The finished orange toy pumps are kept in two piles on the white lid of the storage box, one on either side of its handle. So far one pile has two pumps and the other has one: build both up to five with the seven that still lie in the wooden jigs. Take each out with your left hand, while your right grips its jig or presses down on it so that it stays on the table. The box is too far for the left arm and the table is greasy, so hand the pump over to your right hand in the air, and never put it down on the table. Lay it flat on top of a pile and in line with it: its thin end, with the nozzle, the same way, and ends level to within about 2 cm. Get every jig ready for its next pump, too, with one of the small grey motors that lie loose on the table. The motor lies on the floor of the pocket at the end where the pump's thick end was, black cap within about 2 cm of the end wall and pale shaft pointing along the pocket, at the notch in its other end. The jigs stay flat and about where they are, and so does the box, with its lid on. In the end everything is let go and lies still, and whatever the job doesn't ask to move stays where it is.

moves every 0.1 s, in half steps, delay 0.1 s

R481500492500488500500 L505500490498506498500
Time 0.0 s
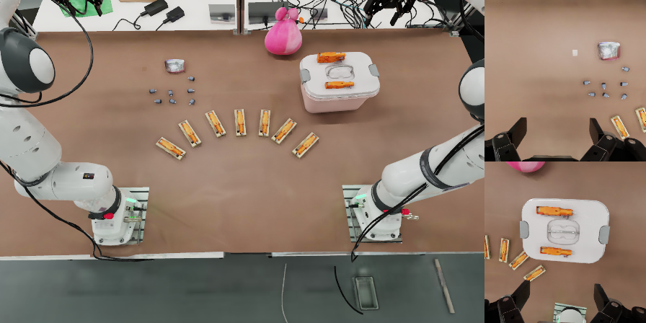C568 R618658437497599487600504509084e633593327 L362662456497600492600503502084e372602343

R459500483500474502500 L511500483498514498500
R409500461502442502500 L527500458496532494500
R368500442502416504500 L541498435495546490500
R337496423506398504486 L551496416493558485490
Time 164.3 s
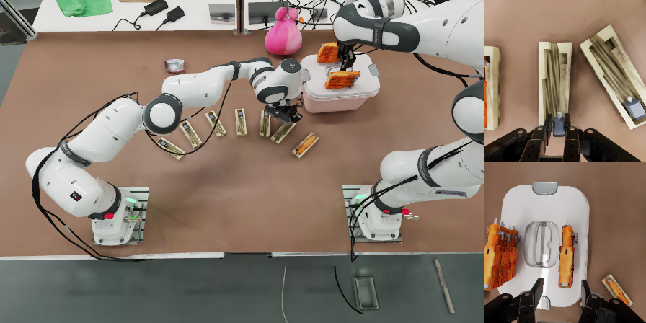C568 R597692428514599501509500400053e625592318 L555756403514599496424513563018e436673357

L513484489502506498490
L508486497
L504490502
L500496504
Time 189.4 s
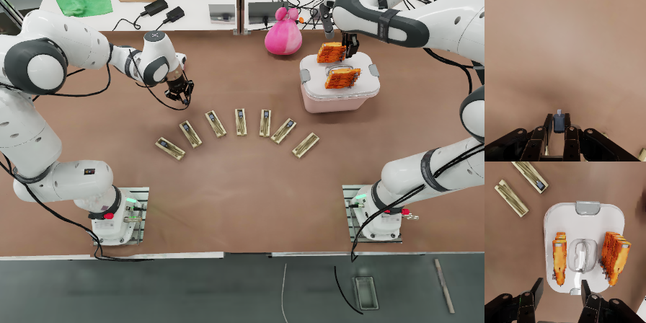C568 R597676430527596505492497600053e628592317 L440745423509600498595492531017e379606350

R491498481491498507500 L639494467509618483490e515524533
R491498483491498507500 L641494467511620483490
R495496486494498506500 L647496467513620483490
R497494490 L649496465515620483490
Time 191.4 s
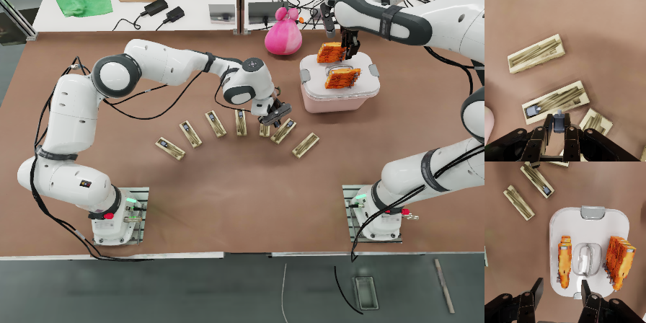C568 R596676428523597502492500600053e628592317 L545745393536593491410532471017e411649373

L651494464540610479490
L651498464540610479490
L645506465540604479490
L641512469540598479490
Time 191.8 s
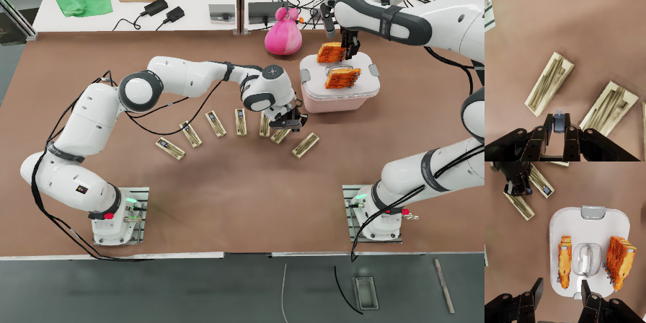C568 R596676428523597502492500600053e628592317 L567746386541591490415542533017e425663366

L614518477531578484490
L587520485523558488490
L550516498511530493490
L522508506502512496490
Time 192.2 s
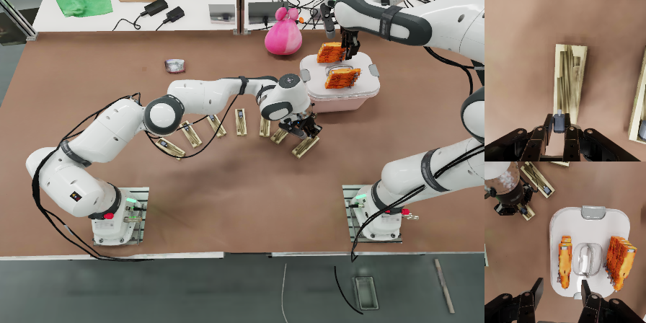C568 R596676428523597501492500600053e628592317 L581751382544589489436540566017e437675356

L503496508
L498484506496500502490
L500480500
L500484494
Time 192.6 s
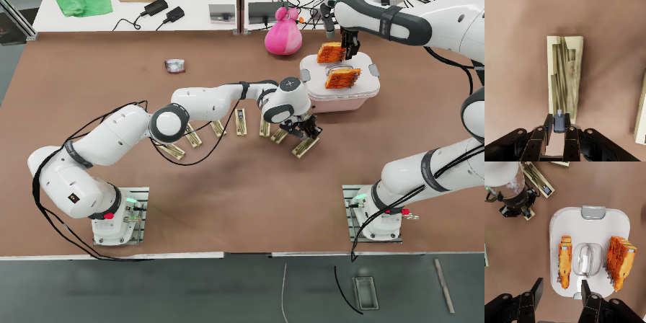C568 R596676428523597501492500600053e628592317 L581754384544589490435539565017e440679352

L503488490
L503492490
L503488490
L505482490
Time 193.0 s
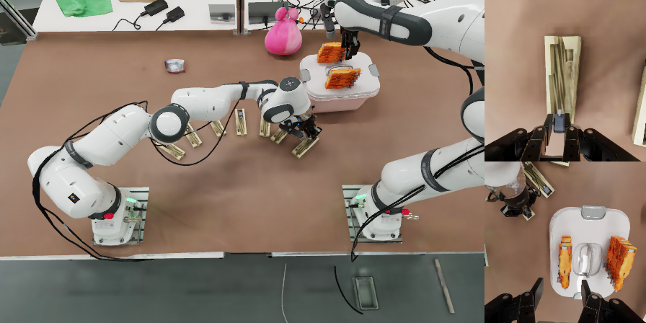C568 R596676428523597501492500600053e628592317 L580755384544589490435539565017e440679352

L507478490
L507478490
L507478490
L507478490e504486494
L505478490e504486494
L505480490
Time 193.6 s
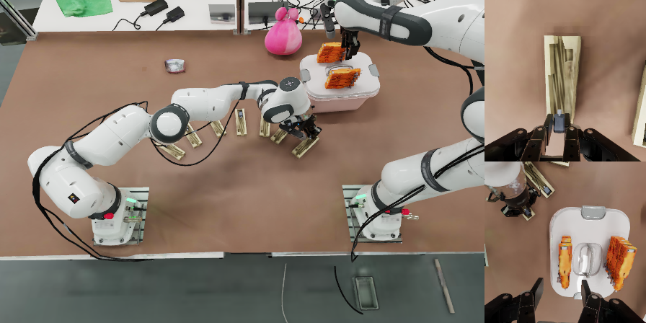C568 R596676428523597501492500600053e628592317 L581755384544589489435540565017e440679352

L502482494
L498486496
L496492500
L496498502
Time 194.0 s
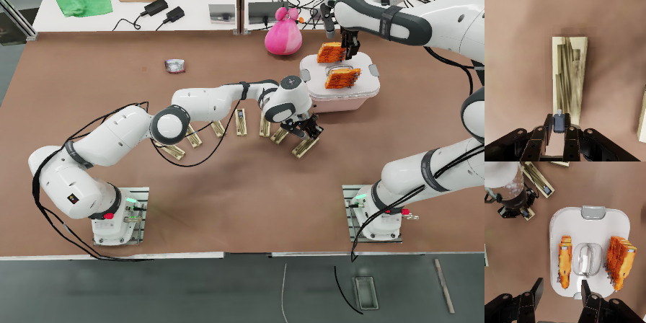C568 R596676428523597501492500600053e628592317 L582752383544589488436540565017e441679351

L496502500
L498504498
L498504496
L500504496
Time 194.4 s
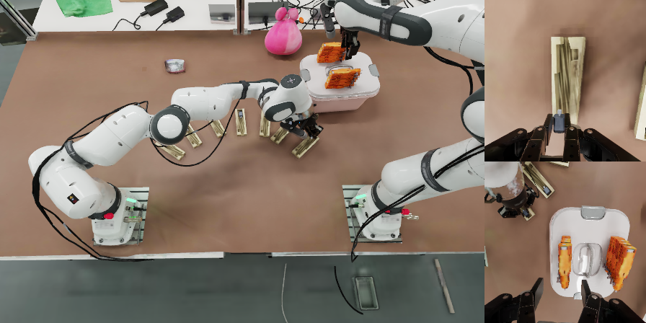C568 R596676428523597502492500600053e628592317 L581752384544589488436540565017e441678351

L500502496
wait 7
L502504504498502498490
L506510506498506498490
L506512506
L506514506
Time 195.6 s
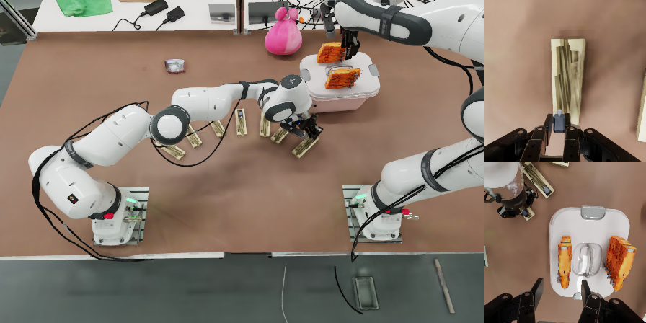C568 R596676428523597502492500600053e628592317 L581753383543589487438540567017e441679351

L506512504
L506506500
L508502501
L508500503
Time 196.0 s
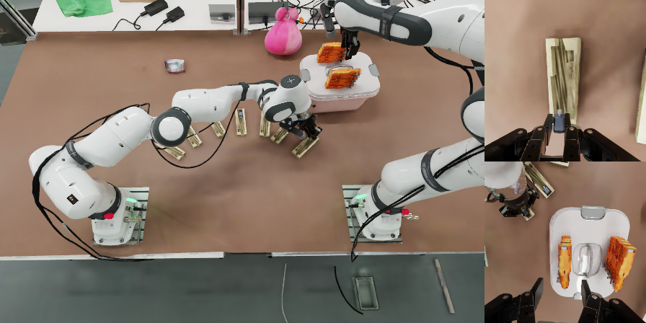C568 R596676428523597502492500600053e628592317 L581754383543589487438540567017e441680350

L508500503500498498514
L508502503500498498512
L506500502500498498512
L506500502500498498505
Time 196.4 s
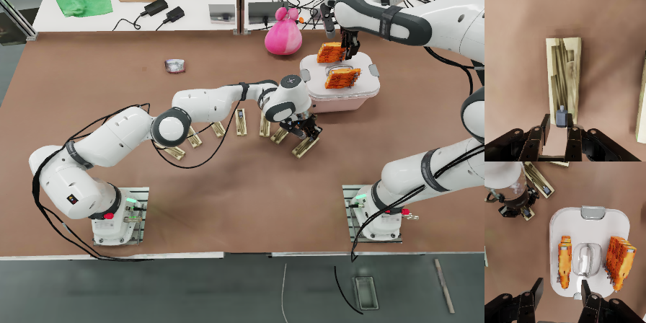C568 R596676428523597502492500600053e628592317 L581754383543589487438540567030e441680350

L506484502
L504470504
L502426504
L498388506
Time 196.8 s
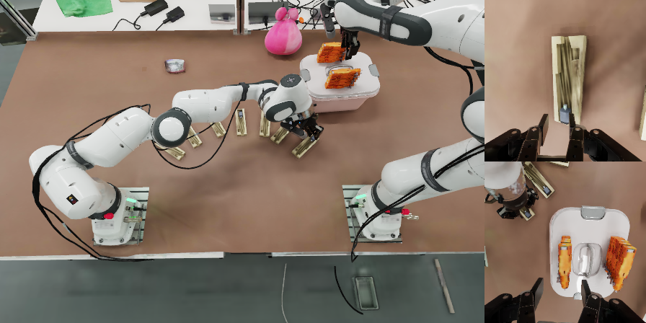C568 R596676428523597502492500600053e628592317 L583751383545588486438542566029e442678349

L485356509502500504540
L471338512502498506540
L426342524501498508540
L385354535501498508528
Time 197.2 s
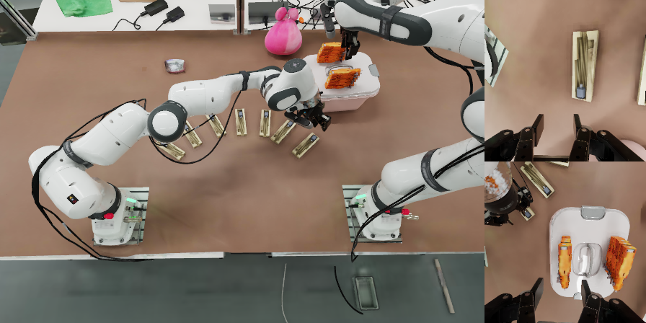C568 R596676428523597502492500600053e628592317 L584727385548587487439543567055e438668353

L354388541499500510515
L332420541499500512500e339352604
L362466519499500512500e372390572
L400502498501498512500
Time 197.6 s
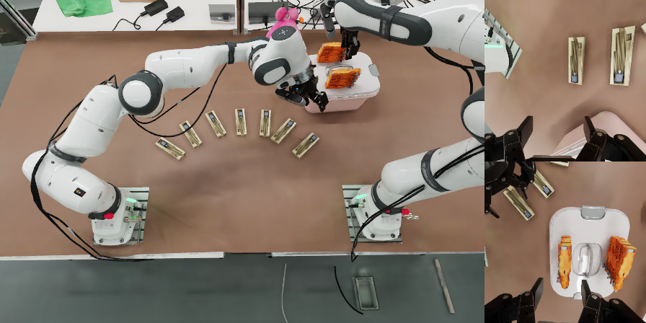C568 R596676428523597502492500600053e628592317 L569708395547587486439543567070e426653364

L445522480501498508500
L476530470500498506500
L486528477500496504500
L487520489500494504500
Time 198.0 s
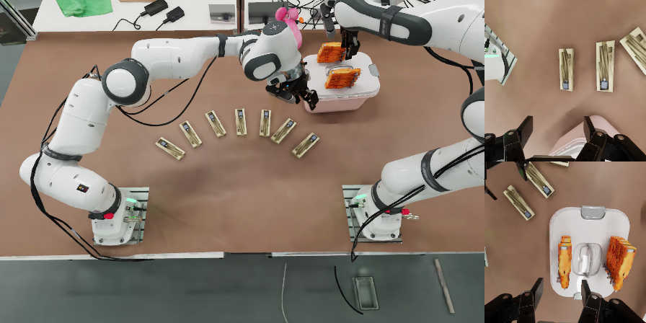C568 R596676428523597502492500600053e628592317 L564709392545588486440542568070e419648367

L486516499500492504500
L484516503500492504500
L484516503500492504500
L484516503500494504500
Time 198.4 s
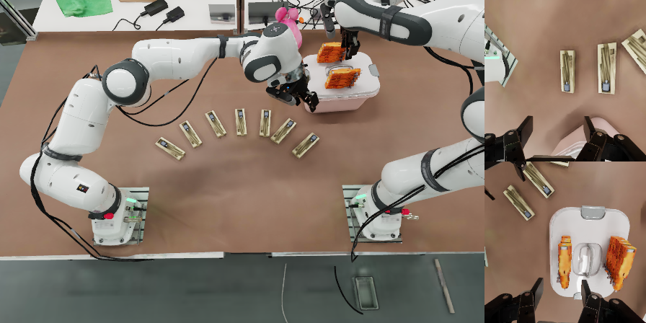C568 R596676428523597502492500600053e628592317 L564710392545588486439542568070e419648367

L486512501
L486506499
L488498501
L490494501
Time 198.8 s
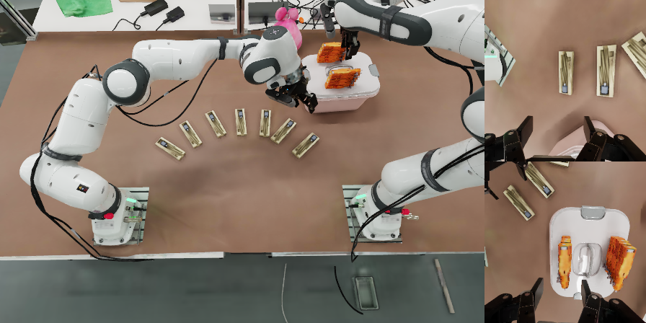C568 R596676428523597502492500600053e628592317 L563712392544589486438541566070e419647368

L492494501
L494496502
hold
hold
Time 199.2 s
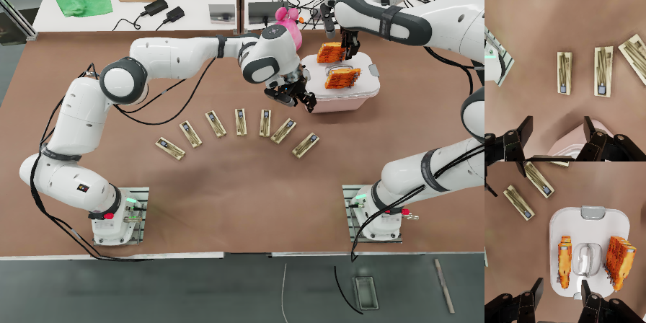C568 R596676428523597502492500600053e628592317 L562711392543589487437540567070e418646368

L504502498
L504502498
L504502498
L504502498
L504502500
L504500500
L504500500
L504500500
L504500500
L504500500
L504500500
L504500500
L504500500
L504500500
L504500500
L504500500
L504500500
L504500500
L504498500
hold
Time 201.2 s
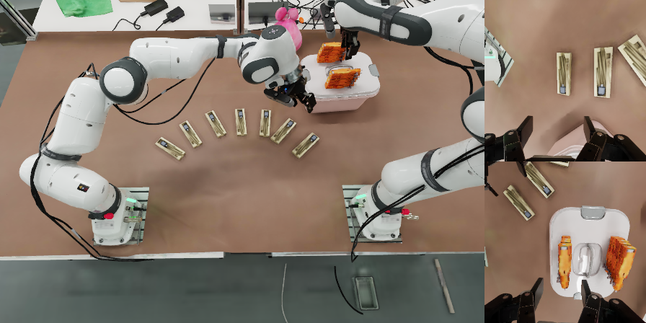C568 R596676428523597502492500600053e628592317 L562712392543589487437541566070e418646368

hold
hold
hold
hold
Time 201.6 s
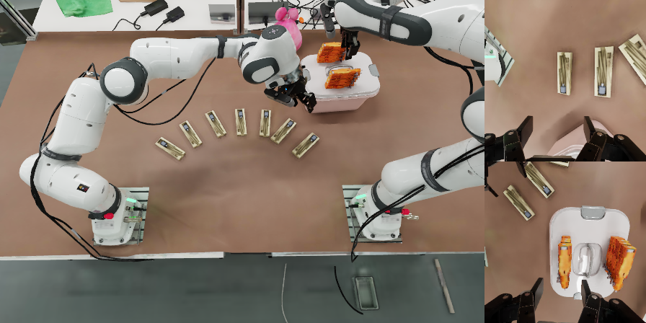C568 R596676428523597502492500600053e628592317 L562711392544589487437541566070e418646368

done
